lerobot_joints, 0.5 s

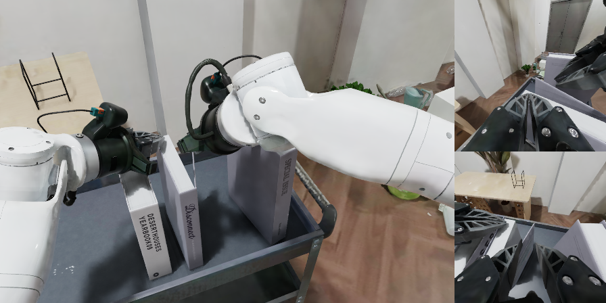R joints 7 -65 -1 -68 122 42 -38, 676 -52 250, 67 21 -72, 27 -96 -3, 22. L joints 18 -76 -50 -39 -24 25 -52, 703 20 243, 49 -78 -40, -84 -54 0, 0. Camera 187 66 676, 70 -24 -67, -33 -94 0
{"right_j1.pos": 6.9, "right_j2.pos": -64.7, "right_j3.pos": -1.3, "right_j4.pos": -68.2, "right_j5.pos": 121.8, "right_j6.pos": 42.2, "right_j7.pos": -37.9, "right_grip.pos": 28, "left_j1.pos": 18.2, "left_j2.pos": -75.5, "left_j3.pos": -50.3, "left_j4.pos": -38.6, "left_j5.pos": -23.7, "left_j6.pos": 25.5, "left_j7.pos": -51.7, "left_grip.pos": 0}

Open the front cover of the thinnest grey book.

{"right_j1.pos": 6.9, "right_j2.pos": -68.4, "right_j3.pos": -0.3, "right_j4.pos": -67.1, "right_j5.pos": 127.1, "right_j6.pos": 38.3, "right_j7.pos": -47.2, "right_grip.pos": 28, "left_j1.pos": 18.5, "left_j2.pos": -75.3, "left_j3.pos": -50.1, "left_j4.pos": -38.5, "left_j5.pos": -23.5, "left_j6.pos": 26.0, "left_j7.pos": -51.6, "left_grip.pos": 0}
